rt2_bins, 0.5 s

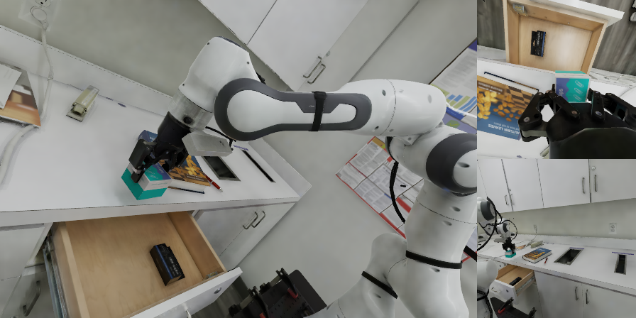R 522 417 87, -1 0 -100, -15 99 0, 70. Camera 167 750 404, 48 -83 -30, -59 -56 58

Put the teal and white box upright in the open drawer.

0 65 137 115 127 128 102 169
